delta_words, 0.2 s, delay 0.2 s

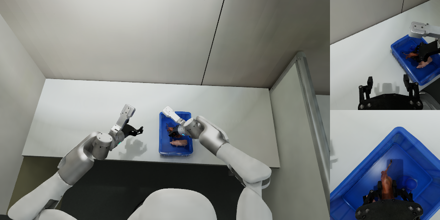R 57 1227 489, -34 88 32, 68 -1 73, 22. L -134 1037 439, 35 69 63, 87 0 -49, 70. Camera 1297, 1 89 45, 100 -1 0

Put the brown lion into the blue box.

R right 1 down 15 near 1 ccw 2 close 22 L right 0 tipaway 0 open 1
